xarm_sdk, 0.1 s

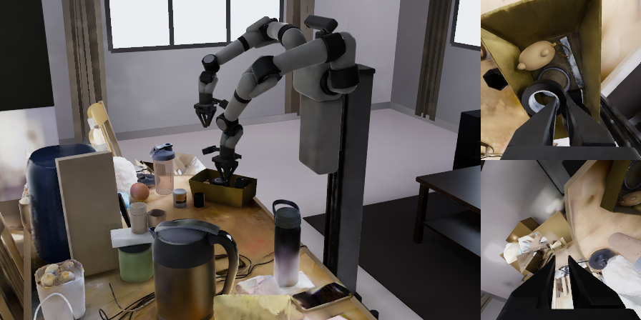R 306 -384 212, 0 1 -100, 66 75 1, 21. L 317 -102 76, 4 -7 -100, -86 -52 0, 16. Camera 913 1703 845, -32 -88 -34, -94 34 0
right.set_servo_cartesian([305.6, -383.9, 211.7, 179.4, -0.2, 138.8])
right.set_gripper_position(201)
left.set_servo_cartesian([316.6, -102.4, 76.3, 179.8, -4.7, -58.9])
left.set_gripper_position(147)

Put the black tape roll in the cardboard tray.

right.set_servo_cartesian([305.4, -383.7, 211.6, 179.5, -0.3, 138.8])
right.set_gripper_position(199)
left.set_servo_cartesian([312.0, -108.6, 58.8, 179.0, -5.1, -59.1])
left.set_gripper_position(0)
